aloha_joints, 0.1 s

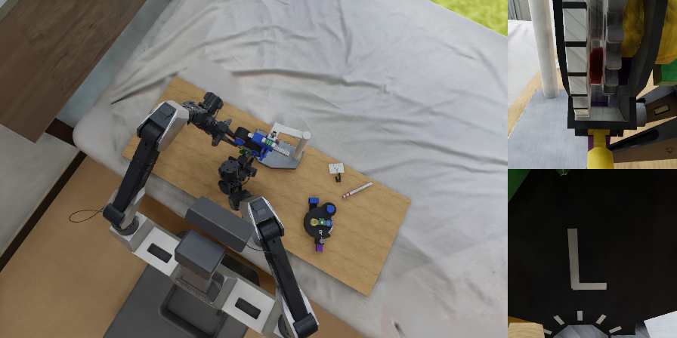R joints 55 155 -97 -43 -54 10, 424 86 101, 90 2 -44, 3 -100 3, 24. L joints -5 134 -91 19 -58 76, 430 150 130, 2 -86 -50, -100 -4 4, 15. Camera 148 -81 1229, 20 11 -97, 49 -87 0
[-0.087, 2.335, -1.583, 0.336, -1.010, 1.319, 0.15, 0.962, 2.699, -1.691, -0.757, -0.935, 0.171, 0.25]

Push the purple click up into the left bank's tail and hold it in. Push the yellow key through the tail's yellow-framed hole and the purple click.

[-0.089, 2.350, -1.601, 0.348, -1.020, 1.314, 0.00, 0.959, 2.703, -1.683, -0.780, -0.936, 0.167, 0.00]
